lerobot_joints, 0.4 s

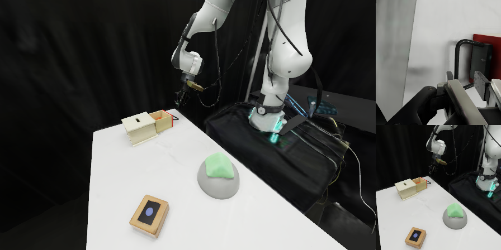R joints -45 18 -14 -134 64 145 -36, 320 -408 97, 47 10 -88, 86 18 48, 34. Camera 660 289 469, -41 -72 -56, -85 52 -3
{"j1.pos": -44.6, "j2.pos": 17.9, "j3.pos": -13.5, "j4.pos": -134.5, "j5.pos": 63.9, "j6.pos": 145.4, "j7.pos": -36.1, "grip.pos": 39}

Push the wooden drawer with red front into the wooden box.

{"j1.pos": -44.7, "j2.pos": 19.1, "j3.pos": -13.4, "j4.pos": -133.1, "j5.pos": 64.1, "j6.pos": 145.2, "j7.pos": -36.0, "grip.pos": 38}
